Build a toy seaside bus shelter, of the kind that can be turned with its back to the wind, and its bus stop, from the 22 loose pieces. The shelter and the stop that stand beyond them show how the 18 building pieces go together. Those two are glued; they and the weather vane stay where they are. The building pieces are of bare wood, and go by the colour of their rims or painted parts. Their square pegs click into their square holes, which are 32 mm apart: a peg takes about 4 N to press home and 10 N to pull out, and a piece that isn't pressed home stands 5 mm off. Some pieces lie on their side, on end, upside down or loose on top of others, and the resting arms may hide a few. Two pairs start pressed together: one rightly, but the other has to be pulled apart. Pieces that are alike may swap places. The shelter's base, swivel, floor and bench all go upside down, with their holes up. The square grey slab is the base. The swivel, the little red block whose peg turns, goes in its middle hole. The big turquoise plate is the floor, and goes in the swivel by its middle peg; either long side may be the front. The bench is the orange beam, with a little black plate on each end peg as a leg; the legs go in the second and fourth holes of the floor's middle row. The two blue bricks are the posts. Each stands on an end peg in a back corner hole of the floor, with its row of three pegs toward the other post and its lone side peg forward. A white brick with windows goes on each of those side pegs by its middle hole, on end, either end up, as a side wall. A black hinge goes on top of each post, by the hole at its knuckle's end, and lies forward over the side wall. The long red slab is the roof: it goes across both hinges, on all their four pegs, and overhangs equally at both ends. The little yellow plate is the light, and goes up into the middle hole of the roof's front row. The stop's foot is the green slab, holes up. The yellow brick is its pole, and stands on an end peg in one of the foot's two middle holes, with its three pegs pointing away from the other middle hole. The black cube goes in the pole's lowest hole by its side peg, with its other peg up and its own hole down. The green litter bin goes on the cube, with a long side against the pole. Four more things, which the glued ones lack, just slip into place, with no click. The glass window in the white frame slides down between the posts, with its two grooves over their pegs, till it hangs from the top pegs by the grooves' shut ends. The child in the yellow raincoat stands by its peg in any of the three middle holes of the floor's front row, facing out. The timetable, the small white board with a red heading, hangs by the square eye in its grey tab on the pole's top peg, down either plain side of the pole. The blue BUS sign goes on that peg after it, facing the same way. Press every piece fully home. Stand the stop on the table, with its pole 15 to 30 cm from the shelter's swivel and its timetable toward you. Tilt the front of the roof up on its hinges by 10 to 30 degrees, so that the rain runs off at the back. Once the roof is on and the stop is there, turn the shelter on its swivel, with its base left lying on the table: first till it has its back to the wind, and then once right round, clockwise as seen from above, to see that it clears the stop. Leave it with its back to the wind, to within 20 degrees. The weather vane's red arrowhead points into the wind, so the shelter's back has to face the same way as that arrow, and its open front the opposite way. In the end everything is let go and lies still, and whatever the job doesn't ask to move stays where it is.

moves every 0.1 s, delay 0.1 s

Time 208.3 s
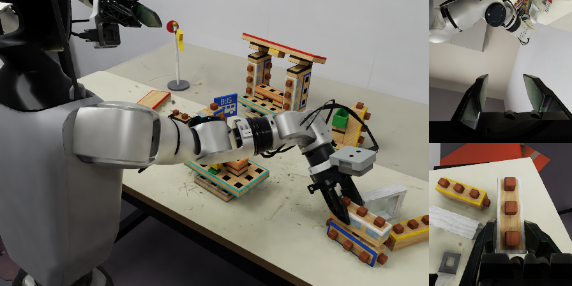C534 R563619374545569444423498436031e501586384 L474550422575526439555527579049e403552436

R499506498
R499505498e498499503
R498505498e498499503
R497505498
R498504500
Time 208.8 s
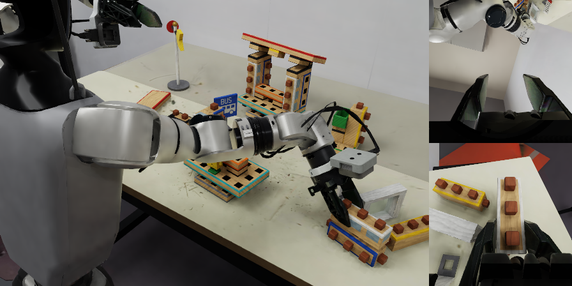C534 R563620373544570443422499437031e501586385 L474550422575526439555527579049e403552436

R499502499
R499502499
R499502499
R500501499
hold
